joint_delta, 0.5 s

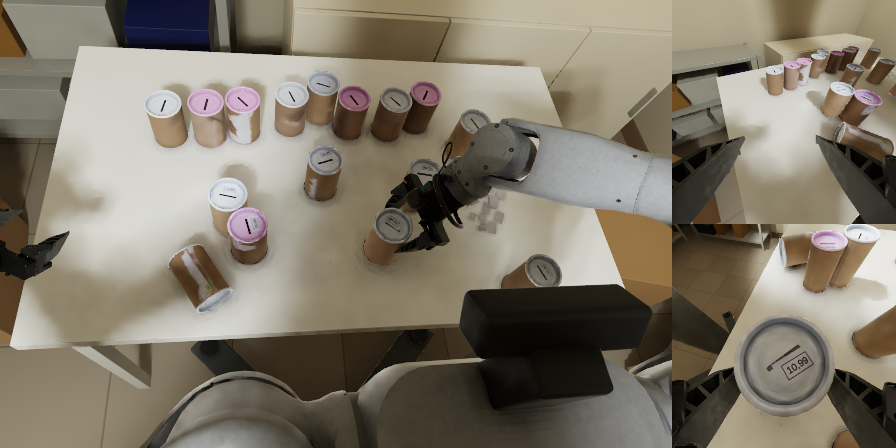R joints -3 -44 -27 -92 43 7 48, 367 -64 106, -14 55 -82, 97 24 0, 70. L joints 153 -22 -138 -82 -54 4 -51, 351 508 178, 71 -39 -58, -48 -88 1, 83. Camera 2 179 856, 45 -16 -88, -9 -99 14

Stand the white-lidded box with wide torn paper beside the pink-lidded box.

R456214554754567540518490
